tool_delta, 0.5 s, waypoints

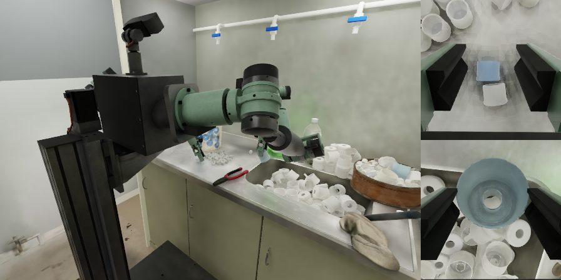R 286 441 1024, 6 98 21, 53 -21 82, 52. L -48 490 1060, 43 90 -2, -3 -1 -100, 38. Camera 658, 0 34 94, 100 0 0

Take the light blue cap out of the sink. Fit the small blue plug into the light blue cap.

R591392471516531494459 L490499508500500500484
